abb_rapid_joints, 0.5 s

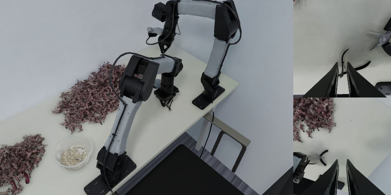R joints 5 87 78 -72 -4 -20, 294 -271 156, 14 9 -99, 43 -90 -2, 21. L joints -74 129 101 -62 0 -73, 115 -104 13, 0 1 -100, -3 -100 -1, 23. Camera -336 447 787, 50 -48 -72, -69 -73 0
T_ROB_R: MoveAbsJ [5.1,87.4,77.8,-71.6,-4.4,-19.8], vmax, fine, tool0;
T_ROB_R: g_MoveTo 21.0;
T_ROB_L: MoveAbsJ [-74.3,129.2,101.1,-62.4,-0.1,-72.6], vmax, fine, tool0;
T_ROB_L: g_MoveTo 22.6;

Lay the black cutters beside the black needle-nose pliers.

T_ROB_R: g_MoveTo 19.6;
T_ROB_L: MoveAbsJ [-74.2,124.1,111.1,-77.4,-0.2,-72.5], vmax, fine, tool0;
T_ROB_L: g_MoveTo 33.2;
